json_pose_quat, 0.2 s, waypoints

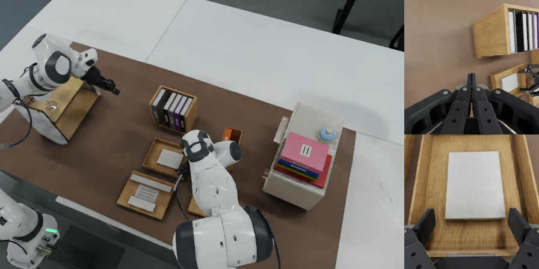R 464 -48 23, -4 67 -74, 100 4 -1, 87. L 591 292 202, 22 -50 -84, -14 -87 48, 1. Camera 5 -341 1189, 46 19 -87, 38 -93 0
{"right": {"position": [0.464, -0.048, 0.023], "rotation": [0.263, -0.647, -0.673, -0.244], "gripper": 0.087}, "left": {"position": [0.591, 0.292, 0.202], "rotation": [0.253, 0.958, -0.038, 0.127], "gripper": 0.001}}

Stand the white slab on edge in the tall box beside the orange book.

{"right": {"position": [0.468, -0.045, 0.017], "rotation": [0.259, -0.642, -0.678, -0.246], "gripper": 0.088}}
